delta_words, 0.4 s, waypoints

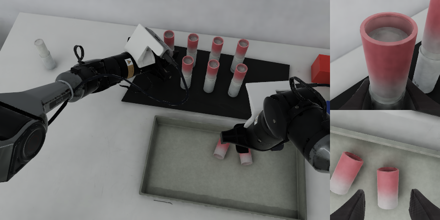R 173 612 252, -2 98 19, 100 0 7, 38. L 10 642 507, 73 37 58, 63 -1 -78, 23. Camera 681, 0 88 47, 100 0 0

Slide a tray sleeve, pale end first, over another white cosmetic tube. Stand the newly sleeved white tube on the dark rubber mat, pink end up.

R right 0 open 1 L left 1 ccw 1 close 12
